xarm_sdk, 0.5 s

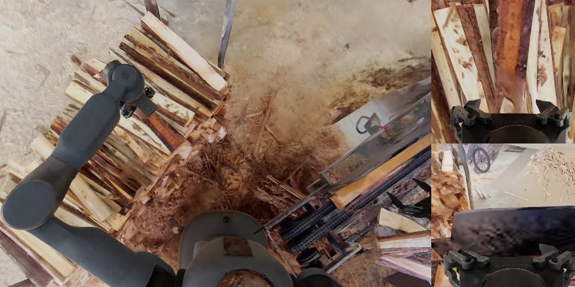R 308 -577 1032, 73 38 -57, 48 -88 2, 103. L 564 355 1024, 15 16 -97, -74 67 0, 94. Camera 220 59 1937, 23 1 -97, 4 -100 0
right.set_servo_cartesian([308.3, -576.9, 1031.7, 177.8, -55.4, 30.4])
right.set_gripper_position(850)
left.set_servo_cartesian([564.1, 354.6, 1024.2, -179.8, 13.0, -131.9])
left.set_gripper_position(774)

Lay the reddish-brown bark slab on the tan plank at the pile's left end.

left.set_servo_cartesian([568.1, 361.6, 1000.2, -179.9, 12.9, -131.9])
